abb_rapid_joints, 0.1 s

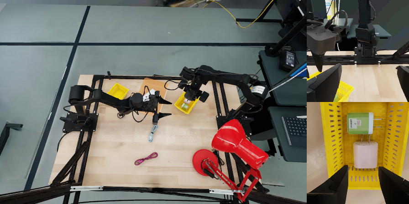R joints -35 96 70 -64 -1 -91, 173 -214 107, -1 1 -100, 58 82 0, 30. L joints 9 109 50 56 11 2, 40 -65 198, -5 -100 -5, -100 5 -2, 59. Camera -262 14 928, 42 1 -91, 2 -100 0
T_ROB_R: MoveAbsJ [-35.5,96.5,70.4,-63.7,-1.2,-90.6], vmax, fine, tool0;
T_ROB_R: g_MoveTo 30.2;
T_ROB_L: MoveAbsJ [8.7,108.8,50.2,55.9,10.6,1.5], vmax, fine, tool0;
T_ROB_L: g_MoveTo 59.3;

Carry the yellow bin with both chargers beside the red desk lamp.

T_ROB_R: MoveAbsJ [-36.3,95.1,68.9,-62.8,-2.4,-91.8], vmax, fine, tool0;
T_ROB_R: g_MoveTo 29.7;
T_ROB_L: MoveAbsJ [10.0,109.5,52.3,51.9,13.5,3.4], vmax, fine, tool0;
T_ROB_L: g_MoveTo 53.4;
